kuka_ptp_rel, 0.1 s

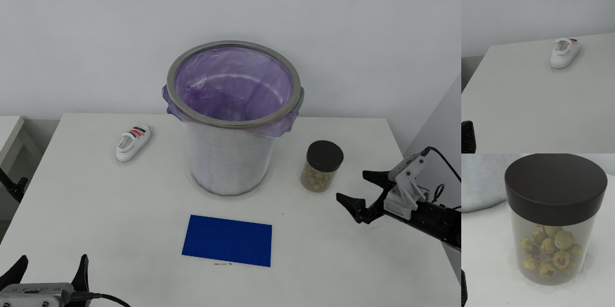R joints -28 102 -39 -82 -57 35, 380 -275 97, 71 57 -42, 63 -78 0, 94. L joints 1 0 2 1 13 5, 181 302 160, 97 8 -23, 6 -99 -9, 94. Camera -8 16 690, 63 -1 -77, 0 -100 2

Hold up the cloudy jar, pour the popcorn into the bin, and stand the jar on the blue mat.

R: PTP_REL {A1 -0.19, A2 1.34, A3 -1.62, A4 -1.37, A5 -0.80, A6 0.64}
